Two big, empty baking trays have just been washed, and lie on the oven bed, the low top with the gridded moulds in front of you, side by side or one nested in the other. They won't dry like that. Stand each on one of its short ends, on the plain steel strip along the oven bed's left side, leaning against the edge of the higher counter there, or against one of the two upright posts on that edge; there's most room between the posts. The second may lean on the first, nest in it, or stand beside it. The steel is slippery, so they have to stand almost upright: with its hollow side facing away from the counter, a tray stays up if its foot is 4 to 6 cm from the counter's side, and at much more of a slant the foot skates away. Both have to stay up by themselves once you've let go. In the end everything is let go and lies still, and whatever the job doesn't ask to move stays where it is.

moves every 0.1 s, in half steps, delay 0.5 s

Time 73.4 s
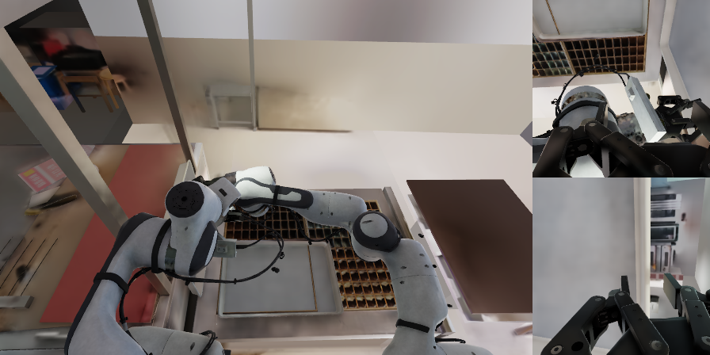C547 R421700414404528499472404500042e578671350 L465671367502588547400500504088e437625219

R516504499
R519500497
R517498497
R509500496
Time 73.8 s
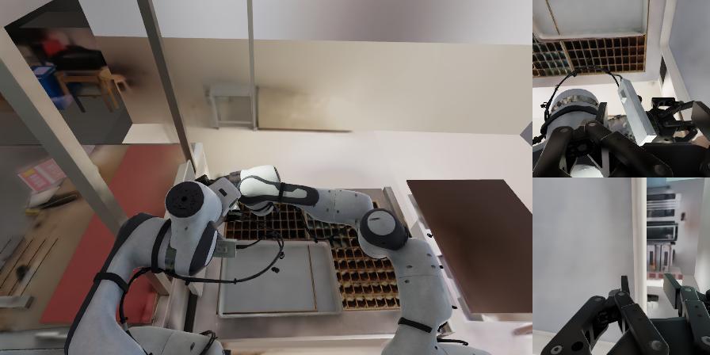C547 R426698414404528499472404500042e582668350 L465671367502588547400500504088e437625219

R502504498
R500504498
R500504498
R500504498
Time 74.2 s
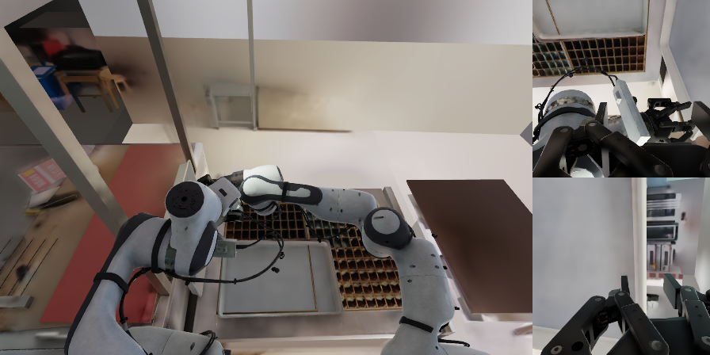C547 R429698415404528499472404500042e584668350 L465671367502588547400500504088e437625219

R500504498
hold
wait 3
R499516494502498498500e498502500
R498556479508492489500e494504499
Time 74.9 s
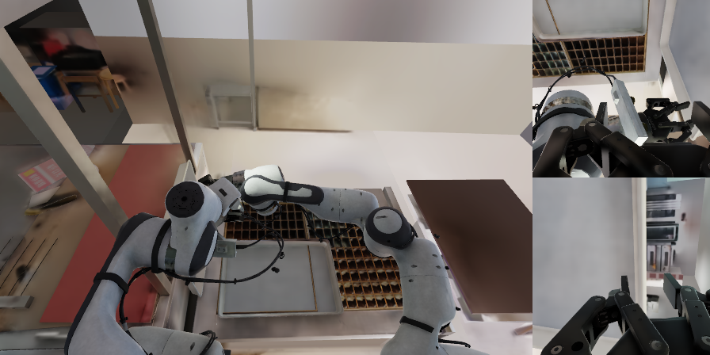C547 R429698414404529499471404500042e585667350 L465671367502588547400500504088e437625219

R498614457517484477500e488508500
R507668440525474464500e480512498
R526712426531466455500e476514497
R556746419534458449500e474516497
R593766418537450444500e474514497
R635772424536442438500e474514495
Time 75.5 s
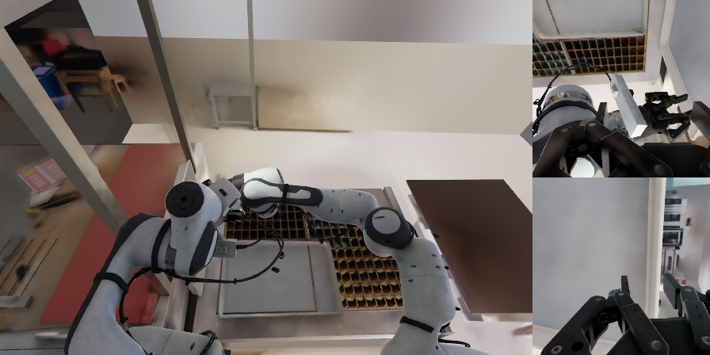C547 R429710410407536495464407492042e584668350 L465671367502588547400500504088e437625219

R679764436535438433500e474512495
R718744454531436433500e476510496
R752716472527434432500e478506496
R772674494523434431500e481504494
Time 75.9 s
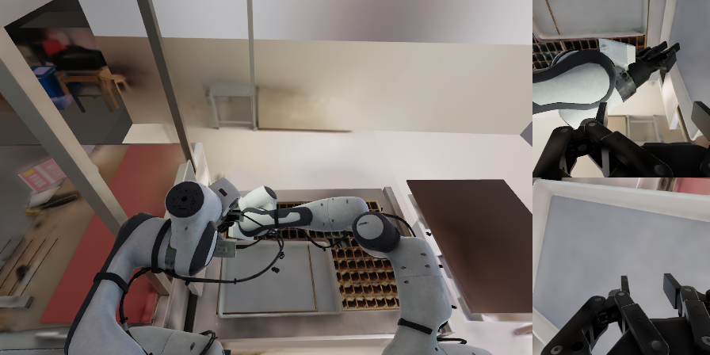C547 R441760392430569482443431456042e579671350 L465671367502588547400500504088e437625219

R778626514517438432500e483500495
R771582529512442437500e487496495
R751546539509450443500e487496495
R719518546506458448500e489496496
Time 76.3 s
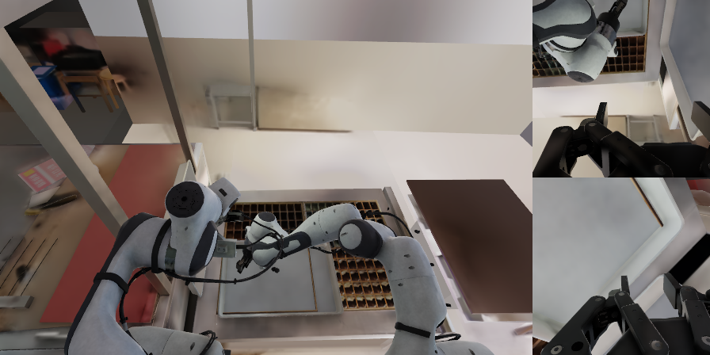C547 R486812382482596479451473417042e575673349 L465671367502588547400500504088e437625219

R675498541504466456500e489496496
R626488534502474468500e491496496
R570490519501484482500e493496497
R526496505499494494500e496498499
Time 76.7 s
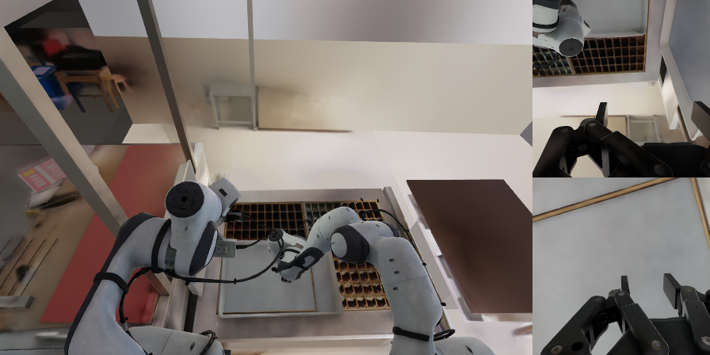C547 R544832387534594491484497401042e573674349 L465671367502588547400500504088e437625219

hold
hold
hold
hold
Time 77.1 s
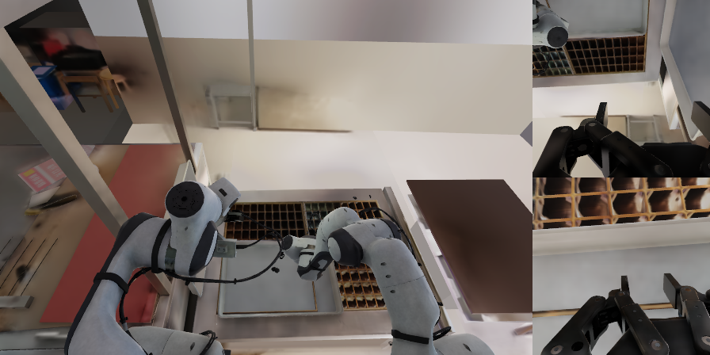C547 R572831394555583501502500400042e571673348 L465671367502588547400500504088e437625219

R508522500
R518542499
R522560500
R520558502
R524548504
R530544504502500498500
